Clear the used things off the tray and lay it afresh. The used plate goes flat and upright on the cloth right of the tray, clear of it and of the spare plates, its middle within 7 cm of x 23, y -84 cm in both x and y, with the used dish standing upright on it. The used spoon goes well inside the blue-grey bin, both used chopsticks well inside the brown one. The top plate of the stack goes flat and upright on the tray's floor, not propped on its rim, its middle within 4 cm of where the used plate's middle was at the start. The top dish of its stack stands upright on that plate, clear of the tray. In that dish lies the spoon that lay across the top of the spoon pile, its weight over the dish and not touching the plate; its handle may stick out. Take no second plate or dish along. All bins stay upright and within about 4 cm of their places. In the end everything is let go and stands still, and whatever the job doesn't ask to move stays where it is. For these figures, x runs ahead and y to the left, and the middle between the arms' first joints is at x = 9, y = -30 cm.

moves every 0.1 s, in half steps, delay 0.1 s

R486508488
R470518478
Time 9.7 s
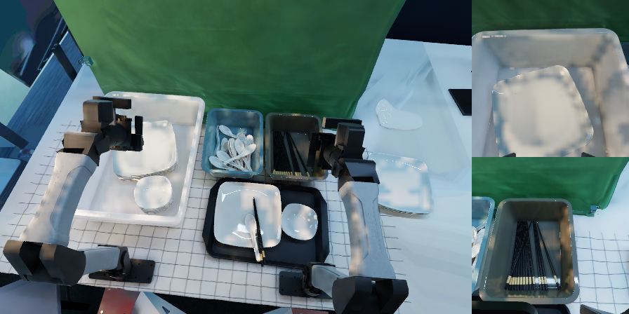C559 R570682356506568573600499492073 L421681370506570571600501490073

R455532462
R442552449
R446560448493506501500
R451562450493510501500
R453562453496512501500
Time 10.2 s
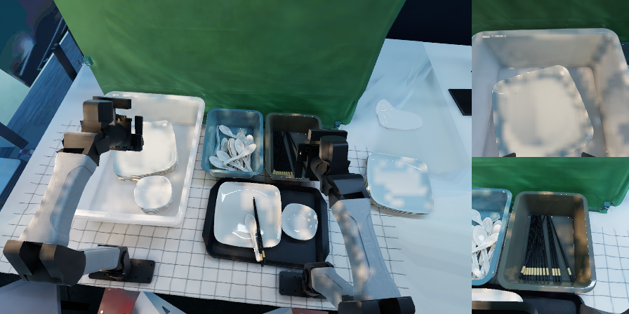C559 R559685349503566575600499497073 L421681370506570571600501490073

R453564453496512501500
R455566452492510499500
R456566453489510499500
R471556467489510499500
R472562461479508499484
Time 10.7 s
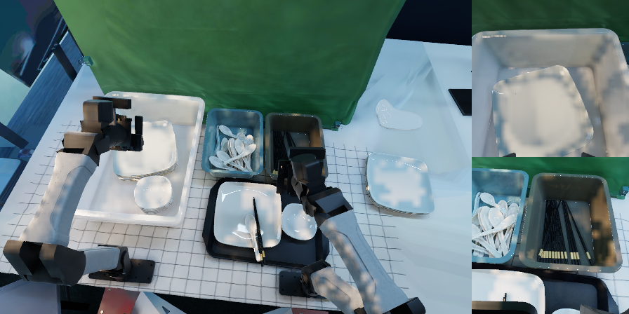C559 R547694340501568573600499499073 L421681370506570571600501490073

R470570455469504496484
R469574451465500494494
R467590442455496492495
R469592438453496491486
R469588438454494493500
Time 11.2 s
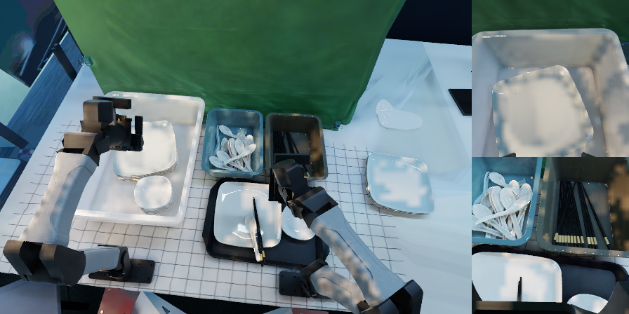C559 R538701336499575566600500501045 L421681370506570571600501490073

R468584436457494493493
R473576440461494495488
R477570442461494495500
R482568445463496496500
R488562449465496494500
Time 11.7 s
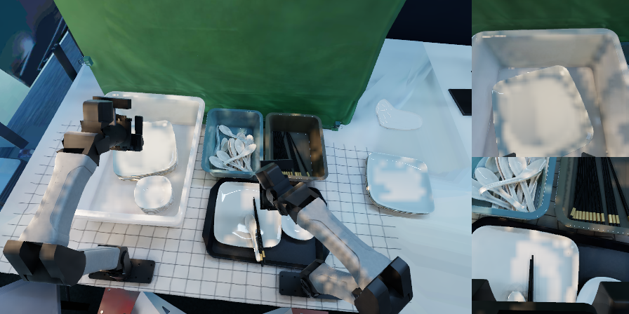C559 R531709330497585553600500506036 L421681370506570571600501490073

R494552454472498494500
R498548456475498494494
R499546457475498494494
R498548456474498493500
R498552456474498493500
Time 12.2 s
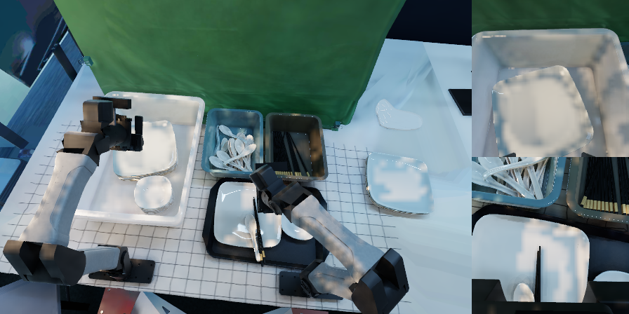C559 R528712328495588548600501508027 L421681370506570571600501490073

R500550454474498493500
R502546458474498493500
R506544459477498493500
R509540463478500492500
R510536464481500492500
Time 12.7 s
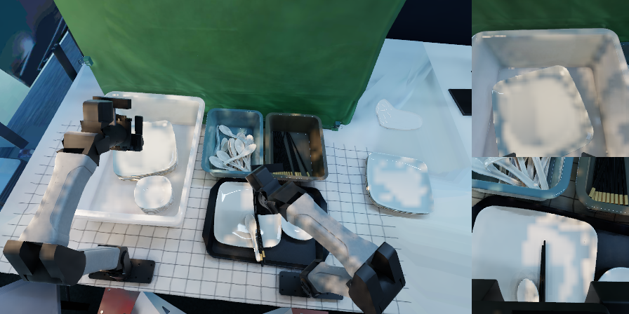C559 R526715326495590544600501510028 L421681370506570571600501490073

R510536464481500492500
R513536465481500492500
R513536465481500492500
R512532467483500491500
R508520478488500494500
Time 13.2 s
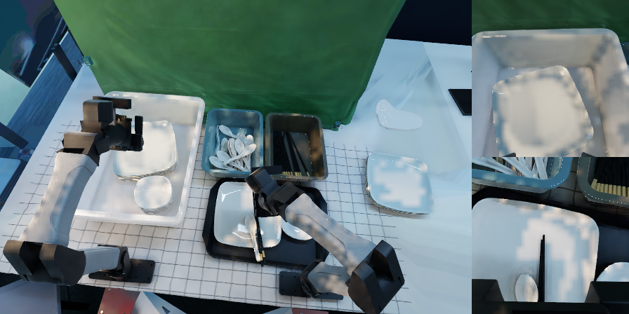C559 R527717324496592540600500510028 L421681370506570571600501490073

R503506490
hold
hold
R500498503
R500498503
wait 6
R494512518503500500505
R488526533504500502505
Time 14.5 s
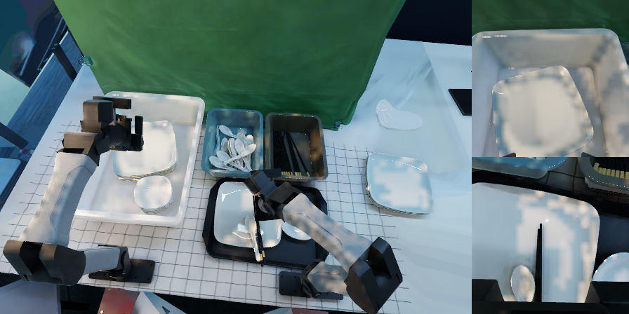C559 R528719321498593536600498510029 L421681370506570571600501490073

R479544554507500502510
R472558568510498503507
R477544561510498503500
R475540565514498505506
R473540569515498506505
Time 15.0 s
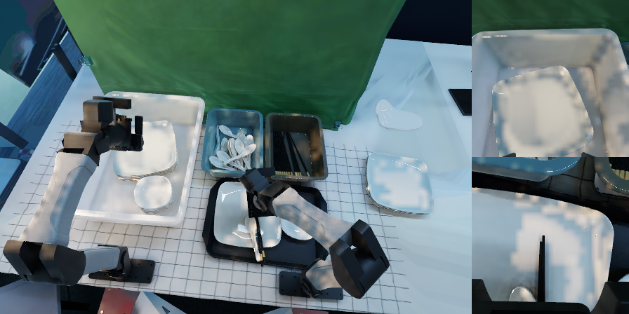C559 R525728327499594535600497509041 L421681370506570571600501490073

R478540560514498505500
R485538545510496503500
R491530530510496503500
R491526525510498503500
R495530519507498502500
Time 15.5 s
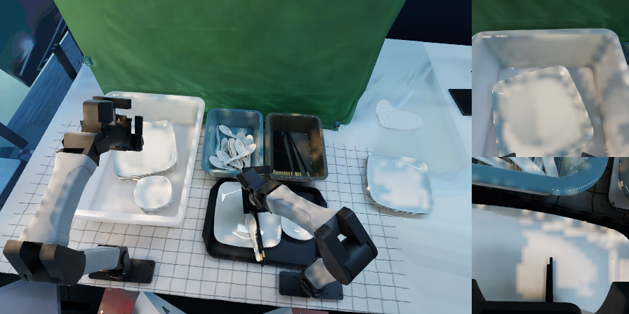C559 R522735333497592539600499509045 L421681370506570571600501490073

R498532517
R498522517
R498512517
R498506517506498501482
R498506517506498501482
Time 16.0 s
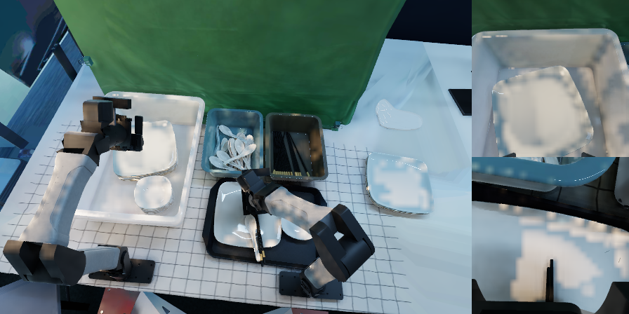C559 R522738333497592539600499509040 L421681370506570571600501490073

R500508516504498499494
R501506512504500499508
R497506510
R496506508
R496506508
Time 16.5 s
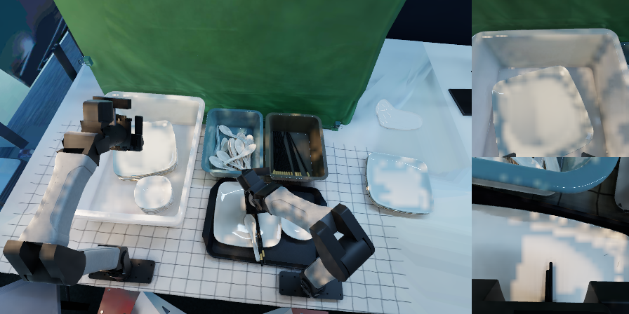C559 R522738334497592540599499510027 L421681370506570571600501490073

R498506507503500500486
R498506507503500500486
R502506506502500499495
R506506498498502497506
R506506498
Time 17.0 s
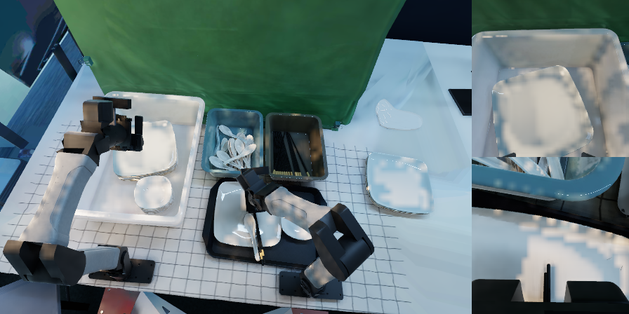C559 R521738336495591541599500511011 L421681370506570571600501490073

R503506498
R503506498
R503506498
R503506498499502498488
R503506498499502498488
R506506495498502497494
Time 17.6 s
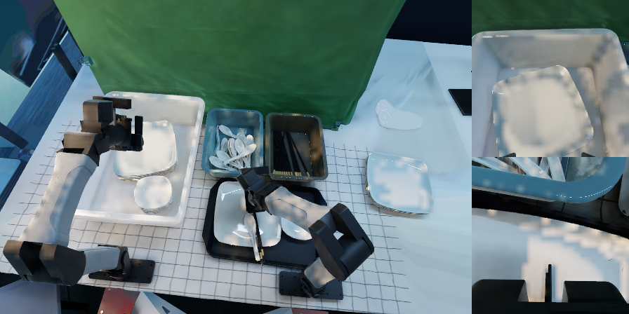C559 R521738336495591542599501512006 L421681370506570571600501490073

R506506495498502497494
R506506495498502497494
R506506495
R506506495
R506488495
R506470495
R510448500
R512424506499504496494
R519394521502506499495
R525376529504508499494
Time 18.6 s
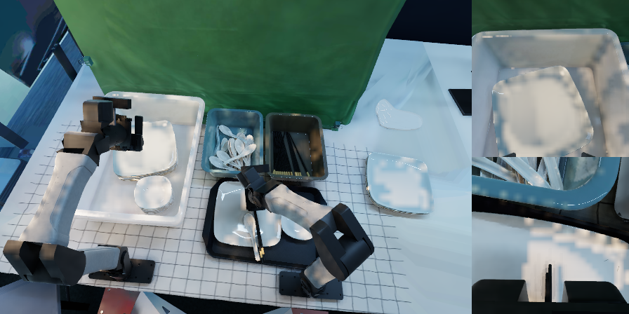C559 R521735337496591541599500510006 L421681370506570571600501490073

R531380524506506498494
R531392511
R527424492
R522448480496500495495
R519460475
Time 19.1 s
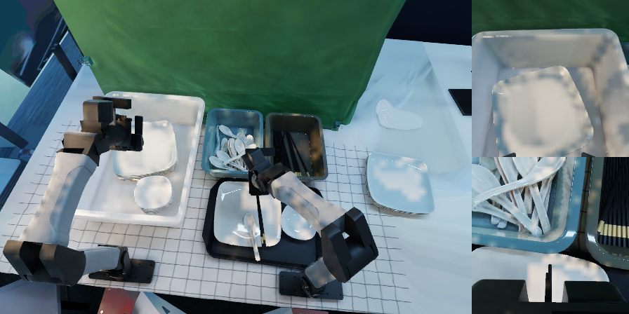C559 R523722345496589545600501507006 L421681370506570571600501490073

R517460479
R512458483
R512458486
R509460488
R508472491
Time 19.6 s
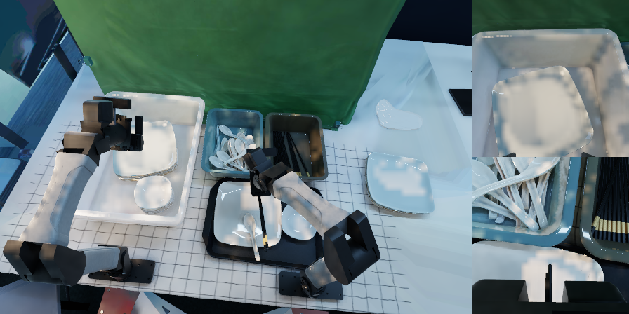C559 R524719343497590544600500507006 L421681370506570571600501490073

R508490491
R508506491496500495494
R507508492496500495494
R503506498
R500506500
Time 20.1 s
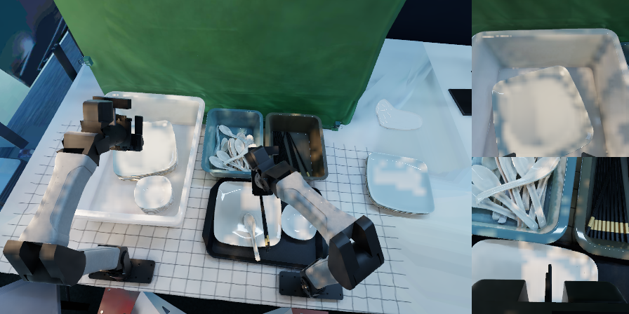C559 R525716342497590544600500507006 L421681370506570571600501490073

R498506501
R498506501
R498506501
R498506501
R498506501
R498506501
R498506501
R497506500
R498506501
R508502517
R519498534500502500494
R533492555503504500495
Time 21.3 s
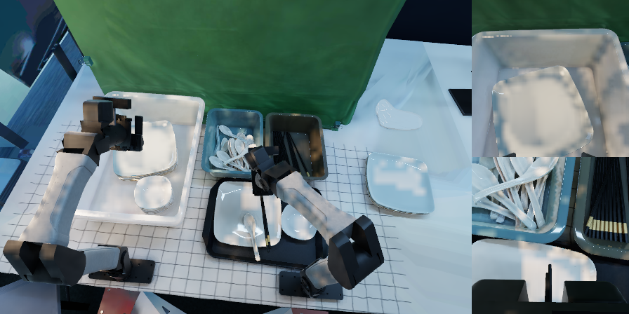C559 R527717343499590543600498506006 L421681370506570571600501490073

R539480576505504503494
R533470584509502505494
R528466587512498509494
R525470584509496508495
R528472585507496509494
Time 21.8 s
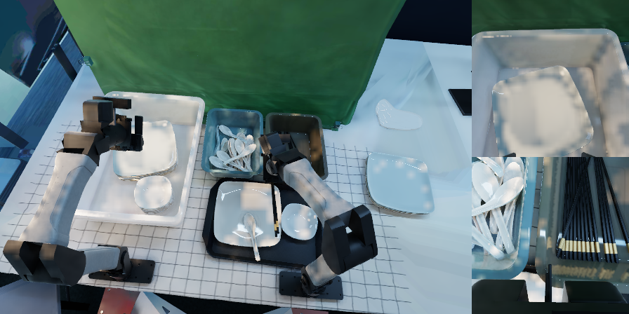C559 R536716355504589545600495500006 L421681370506570571600501490073

R529472586507498509494
R531472585509498508495
R530472583508496507494
R531474585508496507494
R531476585508498507495
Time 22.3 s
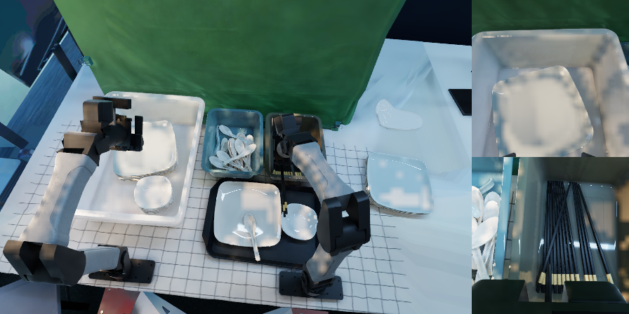C559 R546713371505588548600496497006 L421681370506570571600501490073

R533480581506498508494
R533484578505498506494
R532490579503498508494
R532494577502498506494
R530500573499498506494
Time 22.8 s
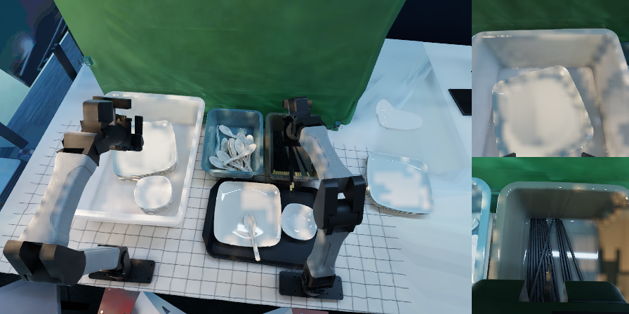C559 R554711389506584553600497494006 L421681370506570571600501490073

R527506570497496505494
R526510569497496505495
R525524564497498505494
R524536560497498505495
R518536542495498507494
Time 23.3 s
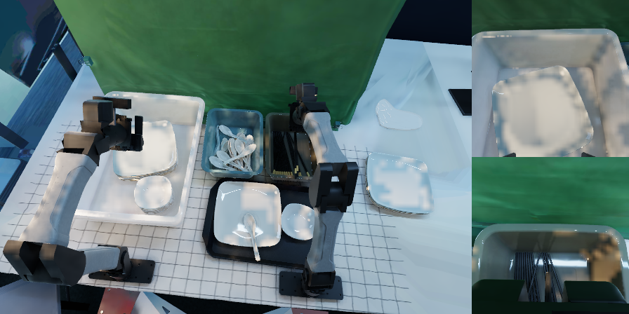C559 R562714408507583556600497492006 L421681370506570571600501490073

R509554524495496507495
R502568509495496507494
R497556505498496507495
R492570506498496507495
R493576508501496507495
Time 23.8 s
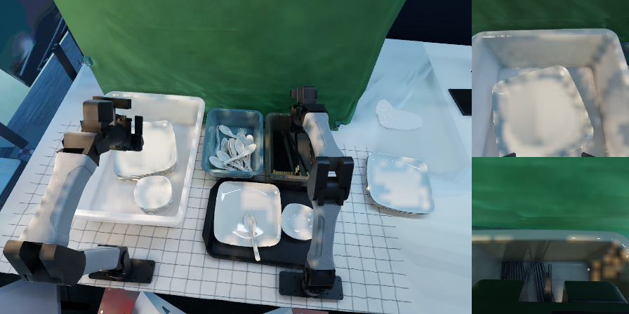C559 R564724411507584554600497492006 L421681370506570571600501490073

R494578505501496507494
R494576502498498507495
R494552502498498507494
R494532502498498507494
R494518502499498506517
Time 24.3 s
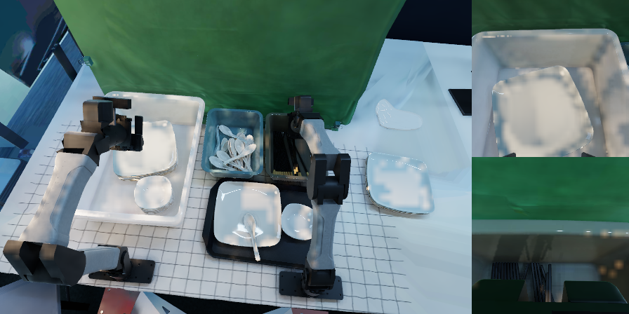C559 R564733411507584554600497493006 L421681370506570571600501490073

R494514502499498506517
R496514501499498506516
R494514499498498507500
R496516498498498507500
R498514497
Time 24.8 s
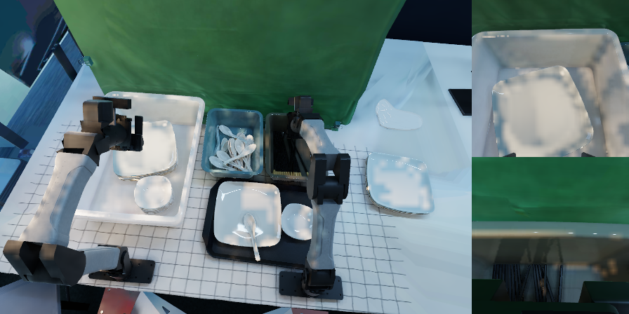C559 R564734412505584555600498493023 L421681370506570571600501490073

R500510497
R499504498
R498476497
R498452494
R496410485
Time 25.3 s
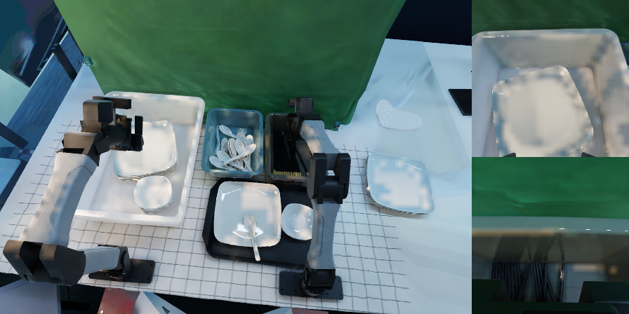C559 R564736411503584554600500494023 L421681370506570571600501490073

R496366478
R487340454
R486358460507498499500
R478358430507498499500
R472394415
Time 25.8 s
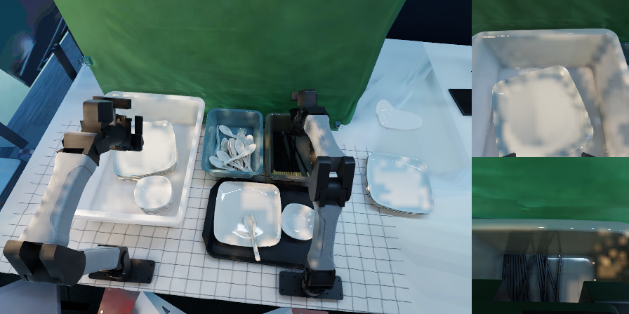C559 R564722408503585553600500494023 L421681370506570571600501490073

R464432393499496498500
R456452392
R464458432504496499500
R468454443510498500500
R471448447516500500500
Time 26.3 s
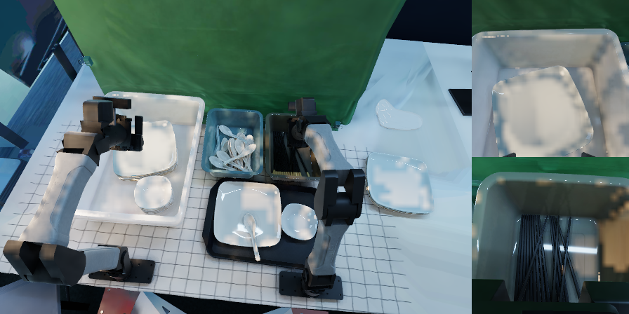C559 R558718389501588548600500498023 L421681370506570571600501490073

R466448428514498499500
R471444449517500499500
R469444453519500498500
R472450451519500498500
R471460431516500498500
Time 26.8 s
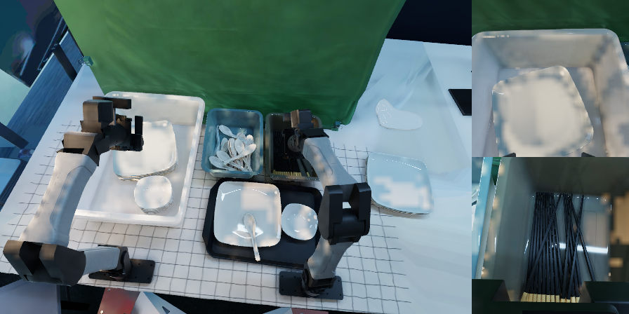C559 R553717376499587549600501501023 L421681370506570571600501490073

R478458449514502499500
R477456452516502498500
R478458449516502498500
R473466427513502497500
R480464445513502497500
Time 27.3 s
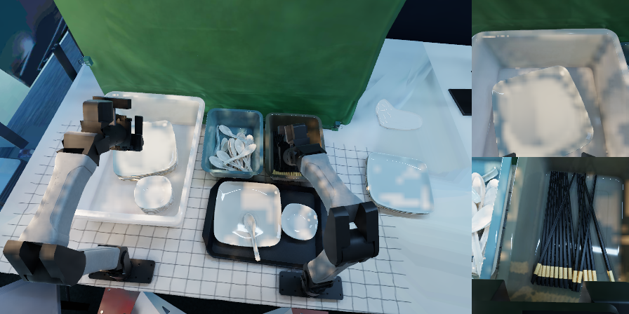C559 R547717363496587549600501505023 L421681370506570571600501490073

R481464446513504497504
R483468442513504497505
R478474420510504497500
R484472441510504497500
R486472440510504497500
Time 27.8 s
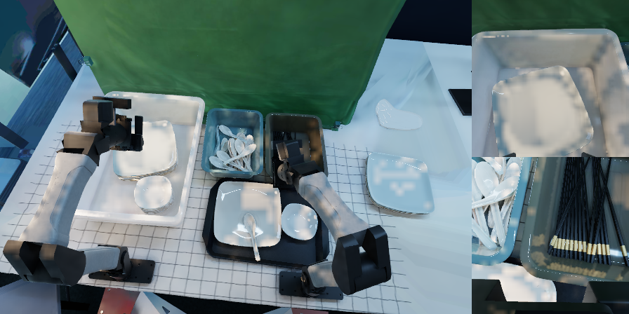C559 R541716350494586551600502508026 L421681370506570571600501490073

R488478433508506497500
R484486411505504496500
R490482432505504496500
R494482431503506495500
R495486425503508495500
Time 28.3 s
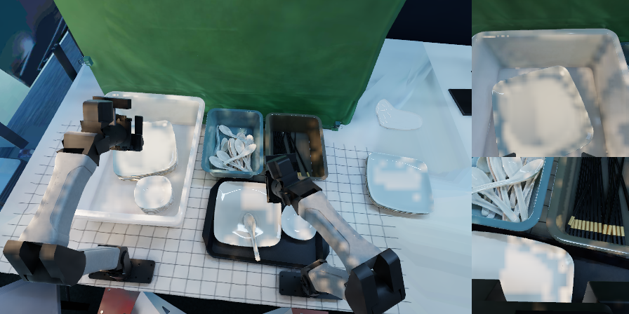C559 R536715338492584553599502511026 L421681370506570571600501490073

R489492405502504493500
R498490426502506496500
R503490429503508495500
R500492426503510495500
R495494410502508493500
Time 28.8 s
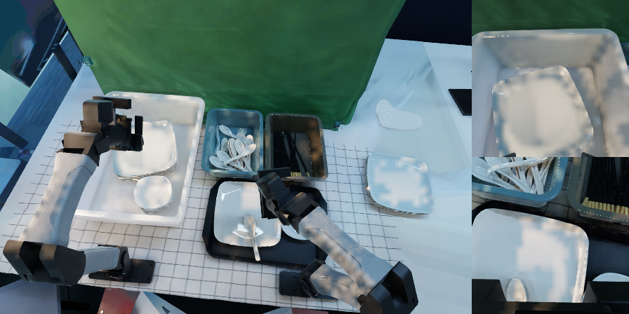C559 R530715323491584553599501515026 L421681370506570571600501490073

R503492429502508496500
R508492435503512495500
R508494433505512496500
R500494419506508495500
R509492437505510496500
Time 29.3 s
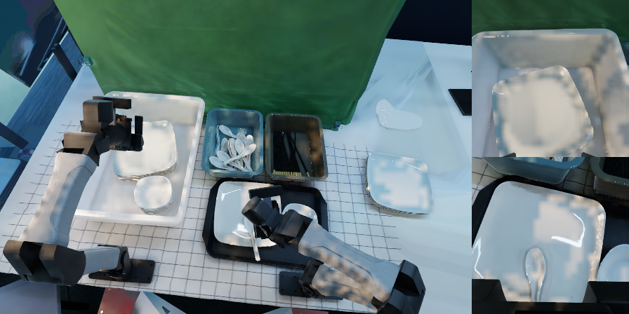C559 R524715310489585552598501518026 L421681370506570571600501490073

R515490450508514497505
R516490459508514497505
R511488459509510498500
R508488465507508499500
R510486477509510498500
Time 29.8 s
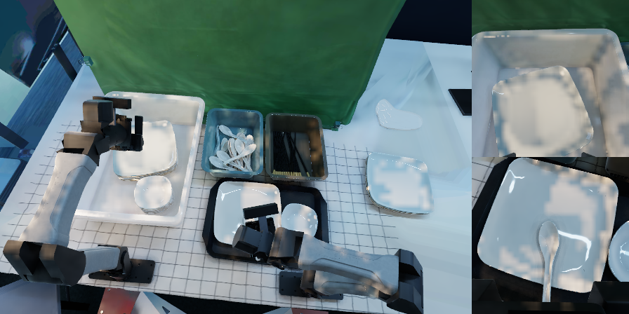C559 R521716298490585551598500520031 L421681370506570571600501490073

R510486484509510498500
R509484488509508498500
R505482491508508501500
R504480492508506501500
R501478492510506503500
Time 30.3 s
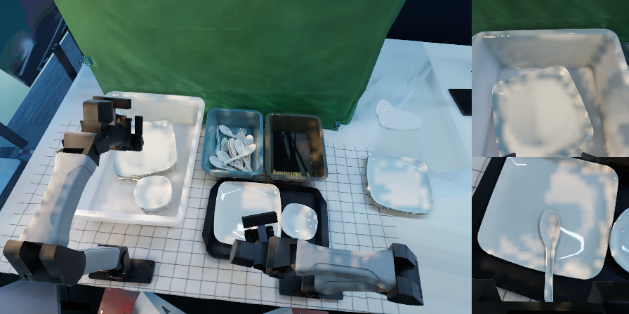C559 R521718292492585552598498518031 L421681370506570571600501490073

R501476494510504503500
R502474499508504504500
R501472504508504504500
R501472507509504505500
R499472508509502505500
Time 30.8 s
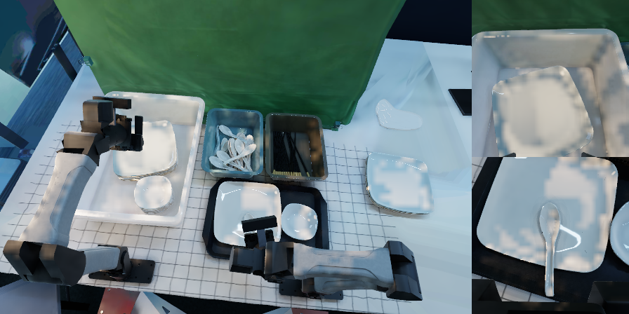C559 R521718291494585552599497517031 L421681370506570571600501490073

R499472508509502505500
R500472510508502504500
R501474507508502504500
R502482506505502503500
R504490502
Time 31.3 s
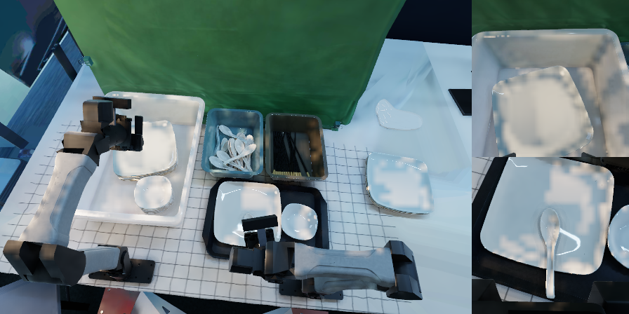C559 R521715291493584555599498516031 L421681370506570571600501490073

R503496500
R500498500
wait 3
R494518515503498500500
R493536531507496502500
R489560547510494503500
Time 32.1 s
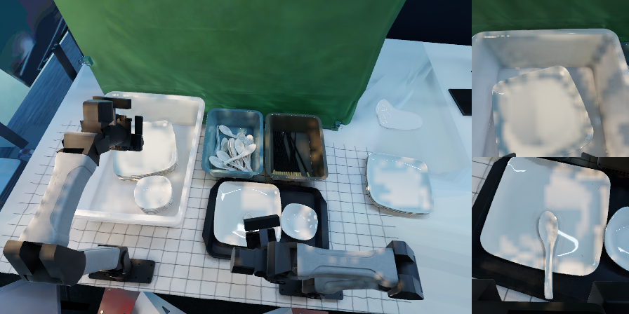C559 R521715292493583555599499515031 L421681370506570571600501490073

R490578559511494501500
R485566552511492501500
R476564554514490505500
R473568557515488506500
R481568550512490503500
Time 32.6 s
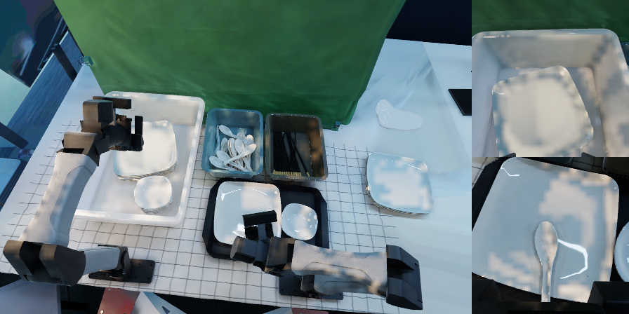C559 R521726301491580560599499516031 L421681370506570571600501490073

R485558540508492501500
R481546530505492503500
R484544525502494503500
R494538515
R499532506
